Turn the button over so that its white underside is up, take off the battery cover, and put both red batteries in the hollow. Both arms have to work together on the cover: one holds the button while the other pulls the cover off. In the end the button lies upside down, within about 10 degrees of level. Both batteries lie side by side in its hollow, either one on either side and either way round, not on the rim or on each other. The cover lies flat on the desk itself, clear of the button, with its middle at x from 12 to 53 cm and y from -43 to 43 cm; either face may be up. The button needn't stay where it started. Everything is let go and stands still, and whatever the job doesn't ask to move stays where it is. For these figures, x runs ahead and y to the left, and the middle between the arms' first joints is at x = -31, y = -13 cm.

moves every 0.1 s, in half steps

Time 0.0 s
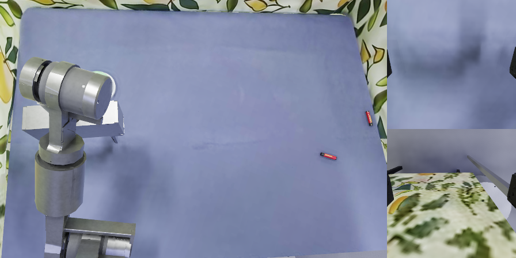C573 R692606266501600501512501401094e758526225 L458677293502600499599498511094e457650239

L499496523
L498486549502498501500
L495476584504496501500
L493470606504494501500
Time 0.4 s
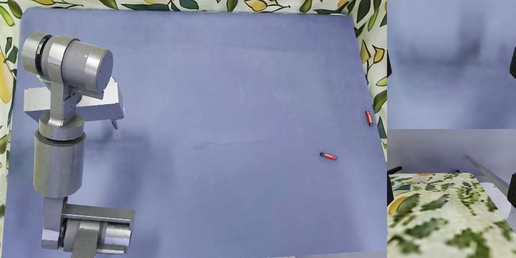C573 R693606266501600501512501401094e758526225 L458676304502600498599499515094e457644246

L493466615504494501500
L493466613503494503500
L494470596503494503500
L494474582
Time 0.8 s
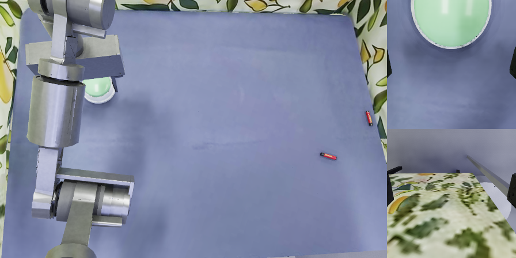C573 R692606266501600501512501401094e758526225 L457672325500600498598500520094e457629258

L495480557502498501500
L496482541
L497486522
L499490510
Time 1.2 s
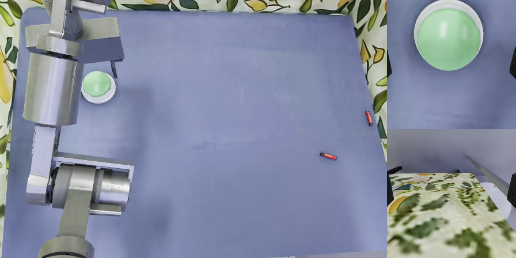C573 R692606266501600501512501401094e758526225 L456670331500600498598500521094e458622262

L498492506
L498494506
L498494506
L498492506
L498492506
L498492506
L498492506
L498494506
L499496502
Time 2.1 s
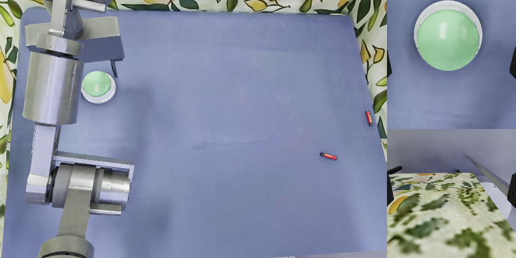C573 R692606266501600501512501401094e758526225 L456670331500600498598500520094e458622262

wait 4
L498520501502498501500
L496544501
L494558498500498500500
L494562498
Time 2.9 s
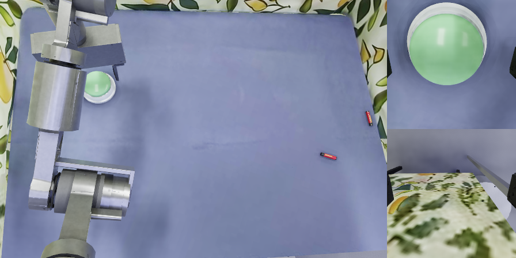C573 R692606266501600501512501401094e758526225 L456678332501600500598499521094e458626260

L498548499
L500534500
L500516500500498500493
L500504500500498500493
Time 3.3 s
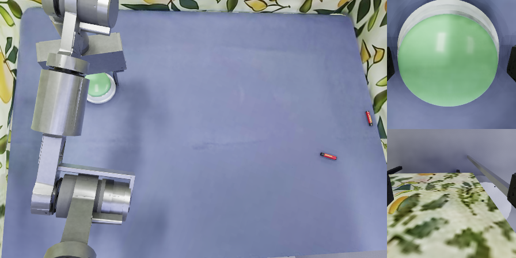C573 R692606266501600501512501401094e758526225 L456684332500600500598500522088e458628258

L500500500500500500486
L500500500500500500486
L498500499500500500486
L500500500500500500486
